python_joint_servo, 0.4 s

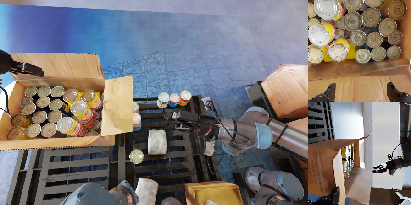R joints 125 -88 116 -195 -57 84, 338 119 618, 38 91 -19, 8 18 98, 88. L joints -58 -96 -72 -87 78 46, 602 601 605, 32 -6 -95, 25 97 3, 87. Camera 208 215 1102, 38 -13 -92, -17 -98 7
right.servo_j([2.177, -1.541, 2.028, -3.404, -0.999, 1.463])
right.gripper.move(0.088)
left.servo_j([-1.012, -1.682, -1.261, -1.526, 1.363, 0.800])
left.gripper.move(0.087)

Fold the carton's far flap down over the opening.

left.servo_j([-1.067, -1.989, -0.855, -1.509, 1.331, 0.583])
left.gripper.move(0.088)
